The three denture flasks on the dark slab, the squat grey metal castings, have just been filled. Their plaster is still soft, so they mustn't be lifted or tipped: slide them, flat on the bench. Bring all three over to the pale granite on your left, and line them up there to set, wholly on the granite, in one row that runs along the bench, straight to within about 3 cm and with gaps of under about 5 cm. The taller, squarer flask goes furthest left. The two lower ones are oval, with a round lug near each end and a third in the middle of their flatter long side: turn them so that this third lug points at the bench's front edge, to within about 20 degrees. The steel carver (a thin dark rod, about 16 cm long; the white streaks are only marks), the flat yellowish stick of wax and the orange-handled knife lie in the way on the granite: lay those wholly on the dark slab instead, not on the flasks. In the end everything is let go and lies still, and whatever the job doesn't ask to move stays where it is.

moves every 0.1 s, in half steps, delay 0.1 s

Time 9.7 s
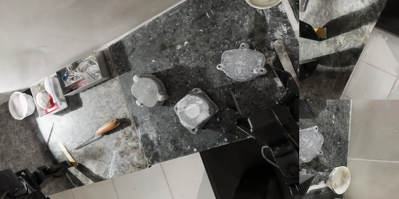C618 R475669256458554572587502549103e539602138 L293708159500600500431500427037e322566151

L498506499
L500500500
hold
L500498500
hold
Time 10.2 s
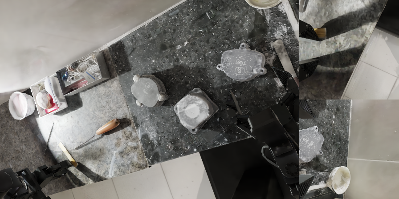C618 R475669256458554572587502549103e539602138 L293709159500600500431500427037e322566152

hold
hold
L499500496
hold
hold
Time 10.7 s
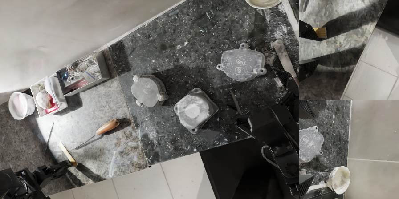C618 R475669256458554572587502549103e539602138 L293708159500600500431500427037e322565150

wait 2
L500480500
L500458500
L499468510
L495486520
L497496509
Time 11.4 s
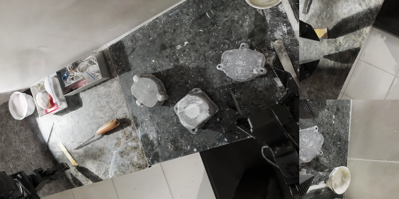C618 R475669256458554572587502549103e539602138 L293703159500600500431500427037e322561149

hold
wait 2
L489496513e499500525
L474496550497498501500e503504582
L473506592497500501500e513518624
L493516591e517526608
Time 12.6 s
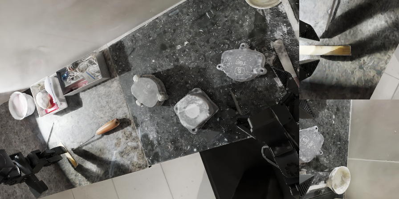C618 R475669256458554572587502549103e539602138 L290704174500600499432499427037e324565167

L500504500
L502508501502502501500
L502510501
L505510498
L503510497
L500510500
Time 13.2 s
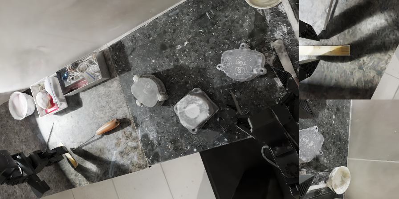C618 R475669256458554572587502549103e539602138 L290706174500600500431499427037e324566167

L499510502
L499508502
L499506502
L499504502
L499504504
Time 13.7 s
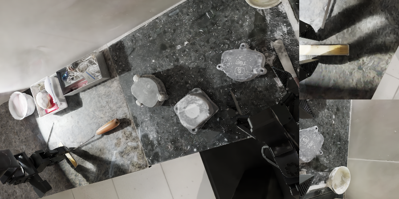C618 R475669256458554572587502549103e539602138 L290708174500600500431499427037e325568168

L499504504
L501504503
L501504503
L501504503
L499504502
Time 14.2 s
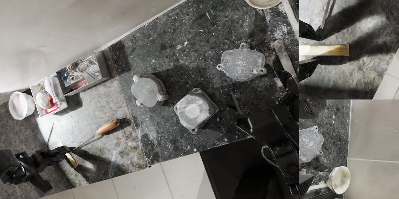C618 R475669256458554572587502549103e539602138 L290709174500600500431500427037e325568168

L500500500
hold
L500498500
hold
hold
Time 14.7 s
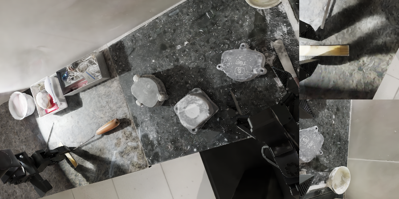C618 R475669256458554572587502549103e539602138 L290709174500600500431500427037e325568168

hold
hold
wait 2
L500500500500500500473
L500500500500500500473
L500500500500500500480
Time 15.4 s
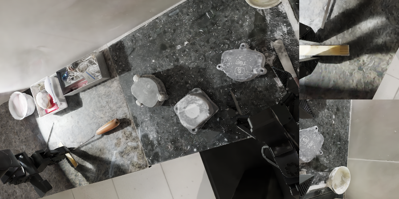C618 R475669256458554572587502549103e539602138 L290708174500600500431500427021e325568168

L499500497498500499489
L500500500500500500489
L502500501500500500489
L509472505
L513444511
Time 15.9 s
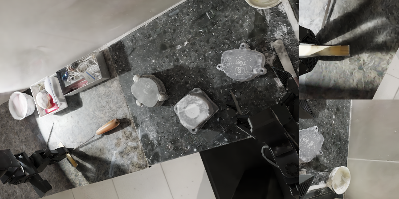C618 R475669256458554572587502549103e539602138 L291707173500600499431499428021e325565167

L522430533502486501490
L533426550504472501490
L543426558506468500490
L544424556504468499490
L544424556504468499490
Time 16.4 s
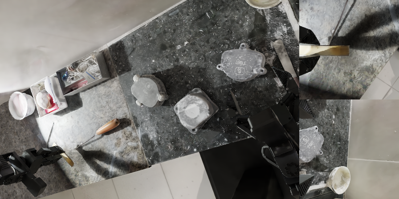C618 R475669256458554572587502549103e539602138 L299692180500600498447498415021e324550162

L540424555504468501490
L543422553504470501490
L544420554504470501490
L543422552504484501490
L542424549
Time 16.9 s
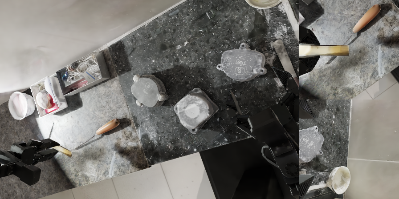C618 R475669256458554572587502549103e539602138 L312674191500600499473499404021e327535158

L522452529
L502480511
L498496499
L499498502
hold
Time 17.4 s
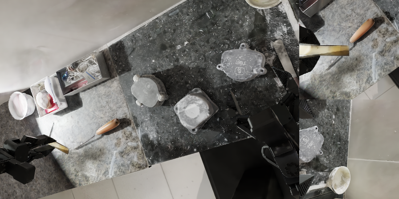C618 R475669256458554572587502549103e539602138 L316666196500600500473500404021e330528158

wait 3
L508502507500498500490
L518506515
L526508518498498499490
L526508516498496499490
L522506514
L525506513501498498490
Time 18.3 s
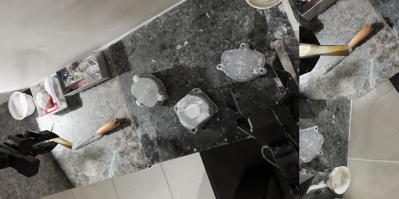C618 R475669256458554572587502549103e539602138 L319667200499600500476500403021e330528160

L524508517
L526508516498498499490
L526508516498496499490
L528508516
L526508516501498498490
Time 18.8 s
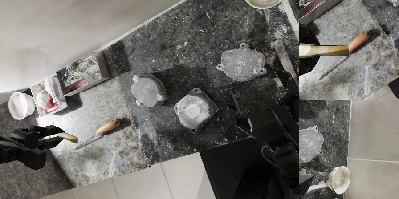C618 R475669256458554572587502549103e539602138 L325668205499600500479500402021e330529162

L526508516501496498490
L521508512
L524508511
L525508513498498499490
L526508516
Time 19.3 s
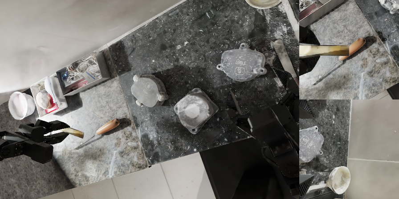C618 R475669256458554572587502549103e539602138 L330670209499600500482500402021e330531165

L526508516498498499490
L526508516498496499490
L526508516
L526508516500498500490
L525508513
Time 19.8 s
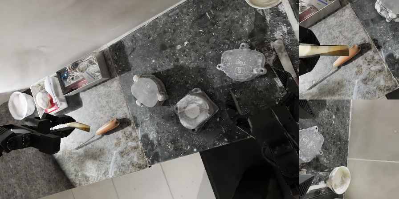C618 R475669256458554572587502549103e539602138 L335671215499600500485500401021e330533170

L527508514501498498490
L526508516501496498490
L526508518
L526508518498498499490
L526508516
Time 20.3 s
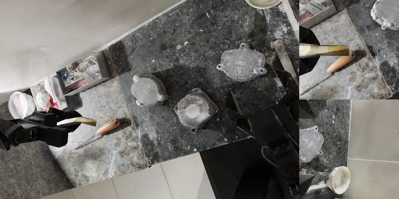C618 R475669256458554572587502549103e539602138 L341672219500600500488500401021e331535174

L524508517500498500490
L524510517500496500490
L524508515
L524508515501498498490
L524508517
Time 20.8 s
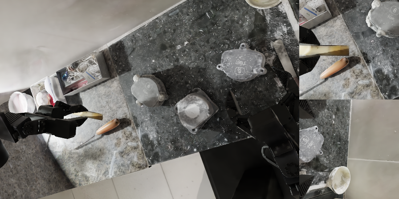C618 R475669256458554572587502549103e539602138 L346674223500600500491500400021e332536179

L524508517500498500490
L523508519500496500490
L525508520
L523508519500498500490
L523508519500496500490
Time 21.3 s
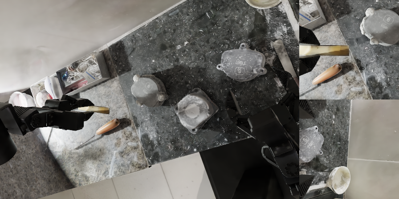C618 R475669256458554572587502549103e539602138 L352675228500600500494500400021e334539184

L521508518
L522508516
L522508516500498500490
L523508519500496500490
L522508521
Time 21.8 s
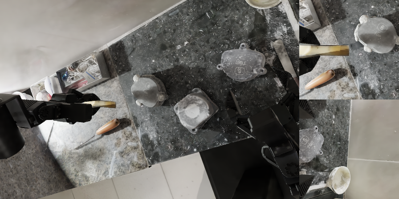C618 R475669256458554572587502549103e539602138 L357677233500600500497500400021e336541189

L523508519500498500490
L523508519500496500490
L525508520
L521508518500498500490
L522508516500496500490
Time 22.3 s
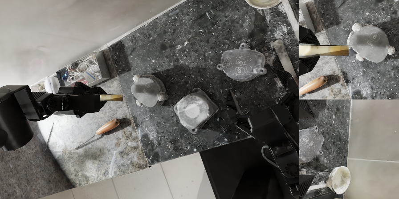C618 R475669256458554572587502549103e539602138 L363678238500600499500499400021e340543195

L523508519
L525508520500498500490
L523508519500496500490
L523508519
L523508519502498501490
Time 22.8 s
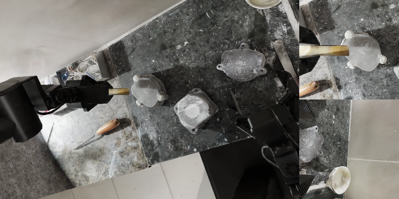C618 R475669256458554572587502549103e539602138 L369680243500600499504499400021e343546200

L523508519502496501490
L522508516
L521508518501498498490
L521508518
L523508519500496500490
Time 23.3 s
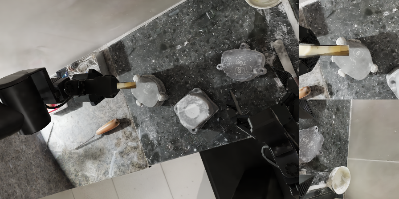C618 R475669256458554572587502549103e539602138 L374681247500600500506500400021e346549204

L524508517
L525508520500498500490
L523508519
L523508519500496500490
L522508516
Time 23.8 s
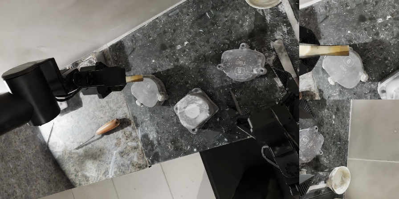C618 R475669256458554572587502549103e539602138 L379683252500600500509500400021e350551208

L522508516500498500490
L522508516500496500490
L524508517
L523510519500498500490
L523510519500496500490
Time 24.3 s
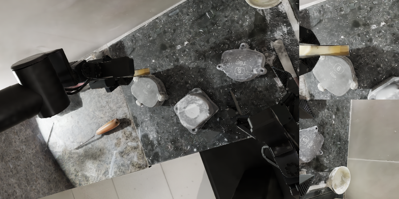C618 R475669256458554572587502549103e539602138 L384684256500600500512500401021e354555211

L524510517e510526508
L524510517500498500490e508528507
L525510513
L521512514500496500490
L520514516
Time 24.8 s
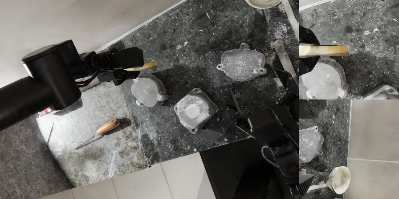C618 R475669256458554572587502549103e539602138 L390686261499600500516500401021e358560214

L522518516500498500490
L522518514498496499490e511534506
L521518512e509536503
L524518511501496498490
L519516511
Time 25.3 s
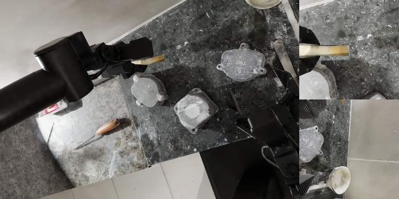C618 R475669256458554572587502549103e539602138 L394690265499600500518500402021e362566216

L519514513
L512512508500498500490
L509514503e501528496
L506516502e498532495
L507520498
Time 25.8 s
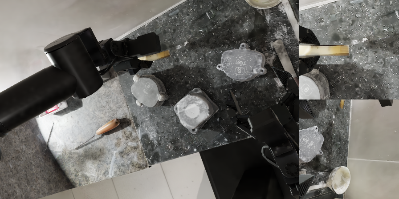C618 R475669256458554572587502549103e539602138 L397692268499600501519501402021e365570217

L504518499
L506514502
L506514502
L504512501498498499490e498524493
L503512499e496526492
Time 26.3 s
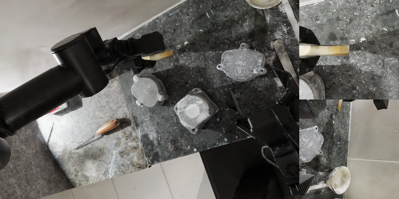C618 R475669256458554572587502549103e539602138 L398696269499600500520500402021e366574217

L505514498
L501512498
L502510501
L504510501
L504512501
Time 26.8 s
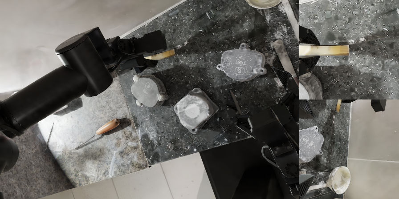C618 R475669256458554572587502549103e539602138 L399698269500600499521499402021e367578216

L504512501e496522492
L503512499e495524490
L504514495
L501510498
L500504500
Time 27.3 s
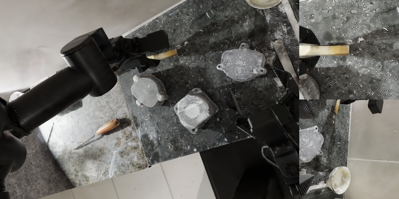C618 R475669256458554572587502549103e539602138 L399701270500600499521499402021e367582215

hold
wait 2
L501514498
L501526498
L501532498
L499522497
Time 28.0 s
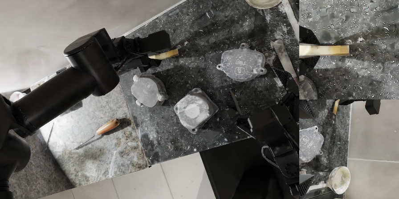C618 R475669256458554572587502549103e539602138 L400704270500600499521499402021e368584215

L499516497e499522491
L497514501e499522491
L500512494501496498515
L499506497500498500515
L499498497500500500512
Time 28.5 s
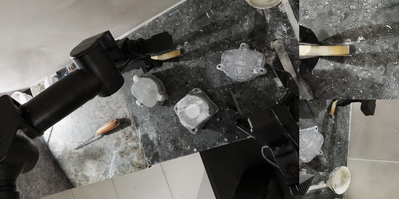C618 R475669256458554572587502549103e539602138 L400707270500600500521500402027e369588214

L500496500500500500505
L497476501
L497458503
L498444506502500501486e472476496
L496442505502500501486e472476494
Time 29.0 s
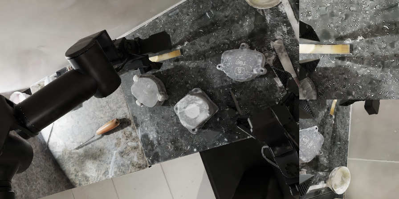C618 R475669256458554572587502549103e539602138 L400702269499600499521500402034e367586214

L499466502501500498489
L497488503
hold
hold
hold
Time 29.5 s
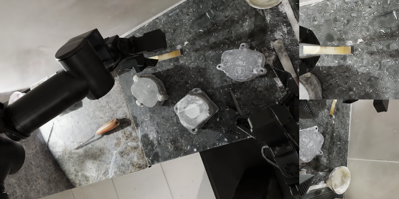C618 R475669256458554572587502549103e539602138 L400696270500600500521500402021e363583213

L489474494500498500500
L481450489500496500500
L475456493502494501500
L475474493
L474486489500496500500
L474488489500494500500
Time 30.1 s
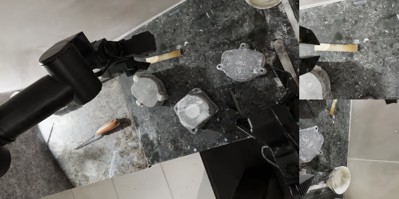C618 R475669256458554572587502549103e539602138 L396689267500600500524500403021e358578211

L474488491500494500500
L476486489500496500500
L474486489502494501500
L483490494
L484494492
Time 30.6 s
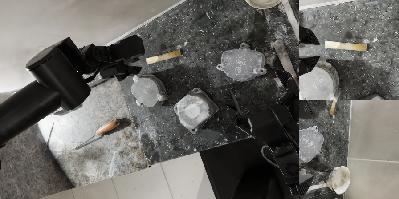C618 R475669256458554572587502549103e539602138 L390686263500600500528500404021e352576208

L478496490500496500500
L471498487500494500500
L471498485500494500500
L473496486500494500500
L473496486502494501500
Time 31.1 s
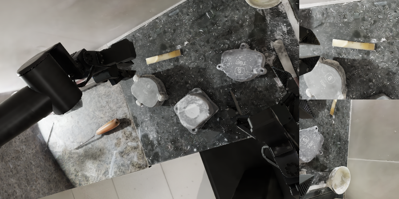C618 R475669256458554572587502549103e539602138 L384685260500600499532499405021e347575204

L471496485502494501500
L477498487
L476498489500496500500
L475500487499494502500
L471500485499494502500
